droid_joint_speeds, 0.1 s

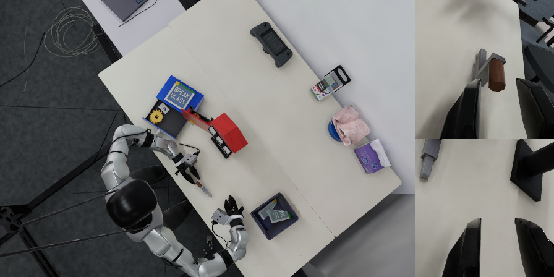R joints -30 -71 30 25 13 -56 50, 275 -178 93, 29 77 -58, 73 22 65, 24. L joints -47 49 -74 1 -73 -1 -33, 215 -32 49, 3 -97 -22, -85 -14 51, 27. Camera 229 -99 1504, 9 12 -99, 80 -60 0

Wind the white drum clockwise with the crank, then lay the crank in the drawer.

[0.00, 0.00, 0.00, 0.00, 0.00, 0.00, 0.00, 0.70, -0.02, -0.11, -0.01, 0.05, 0.01, 0.03, 0.07, 0.66]
